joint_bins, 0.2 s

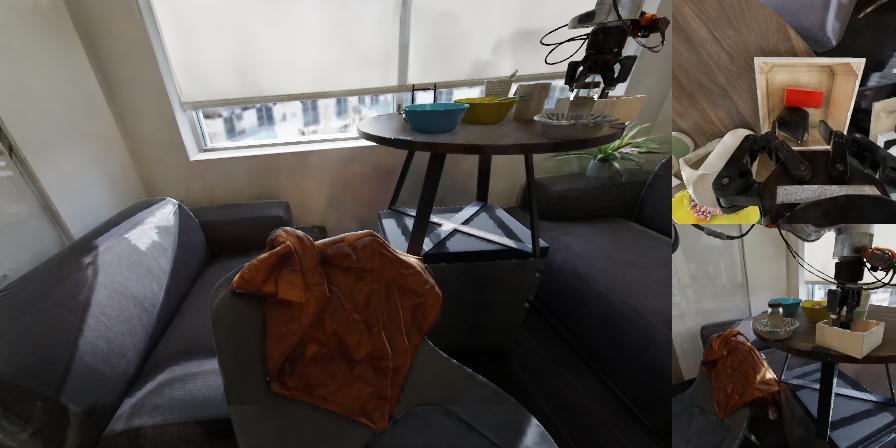R joints -22 37 -31 -67 18 98 -126, 539 -474 56, -2 2 -100, -97 23 2, 65. Camera 178 519 151, 78 -41 -47, -50 -86 -6

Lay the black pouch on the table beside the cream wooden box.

128 128 129 125 128 131 128 196
